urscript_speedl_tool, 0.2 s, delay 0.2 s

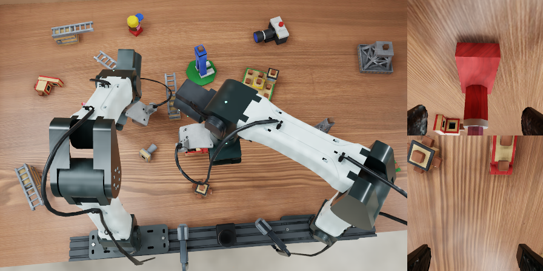R 35 722 205, 0 100 1, -9 -1 100, 68. L -272 829 339, -50 86 10, -19 1 -98, 64. Camera 883, -1 95 31, 100 1 0

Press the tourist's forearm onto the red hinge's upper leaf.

speedl(in_tool([0.000, 0.000, 0.000, 0.00, 0.00, 0.00]), a=5) # right
rq_move(72) # right
speedl(in_tool([0.001, -0.007, 0.035, 0.02, 0.03, 0.00]), a=5) # left
rq_move(84) # left
